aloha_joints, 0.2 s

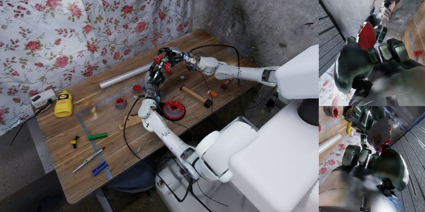R joints -34 -44 -45 -93 44 20 4, 585 2 328, 1 94 35, -100 0 3, 16, tips 44 -144 240, 43 -169 240, 37 -138 147, 59 -137 142, 72 -143 123. L joints 53 -8 -5 -94 -25 27 -41, 573 4 308, -1 -76 65, 79 -40 -46, 54, tips -38 140 233, -36 206 231, -9 153 138, 12 156 132, 27 165 118. Camera -57 482 1002, 47 -35 -81, -59 -80 0
[0.931, -0.131, -0.085, -1.641, -0.429, 0.475, -0.711, 0.57, -0.038, 0.140, 0.233, -0.036, 0.206, 0.231, -0.009, 0.153, 0.138, 0.012, 0.156, 0.132, 0.027, 0.165, 0.118, -0.588, -0.770, -0.778, -1.631, 0.776, 0.342, 0.078, 0.16, 0.044, -0.144, 0.240, 0.043, -0.169, 0.240, 0.037, -0.138, 0.147, 0.059, -0.137, 0.142, 0.072, -0.143, 0.123]

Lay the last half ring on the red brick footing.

[0.931, -0.131, -0.085, -1.640, -0.430, 0.475, -0.712, 0.60, -0.038, 0.141, 0.233, -0.036, 0.205, 0.231, -0.009, 0.153, 0.138, 0.012, 0.156, 0.132, 0.027, 0.165, 0.118, -0.588, -0.770, -0.772, -1.630, 0.777, 0.343, 0.071, 0.00, 0.044, -0.144, 0.240, 0.043, -0.169, 0.240, 0.037, -0.138, 0.147, 0.059, -0.137, 0.142, 0.072, -0.143, 0.123]
